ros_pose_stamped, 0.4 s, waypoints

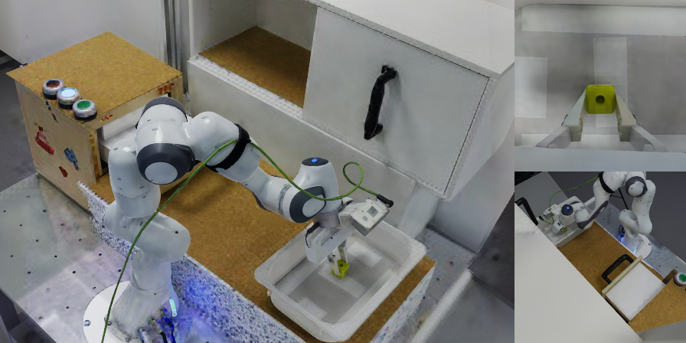R 351 -396 27, 0 -39 -92, -100 1 0, 34. Camera -630 -853 1284, 59 47 -66, 65 -76 5
pose: {position: {x: 0.3511, y: -0.3960, z: 0.0271}, orientation: {x: 0.690, y: -0.695, z: 0.142, w: 0.140}}
gripper: {position: 0.0341}

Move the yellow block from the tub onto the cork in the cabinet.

pose: {position: {x: 0.3370, y: -0.3623, z: 0.1516}, orientation: {x: 0.694, y: -0.693, z: 0.140, w: 0.141}}
gripper: {position: 0.0000}
